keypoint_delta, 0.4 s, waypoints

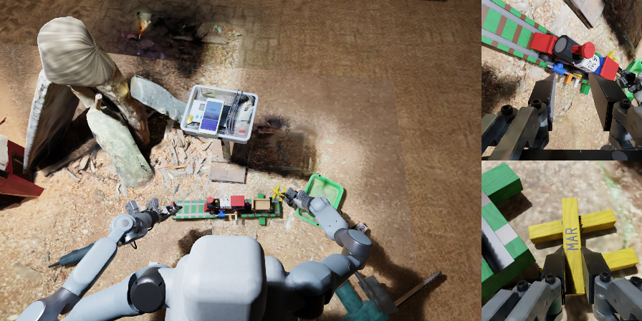R 232 1550 452, -53 74 42, 60 -2 80, 15. L -284 1250 297, 49 77 41, 68 -63 37, 30. Camera 1568, 0 92 40, 100 0 0

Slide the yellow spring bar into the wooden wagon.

R504433500504499504485499482 L589441519473531481482505496
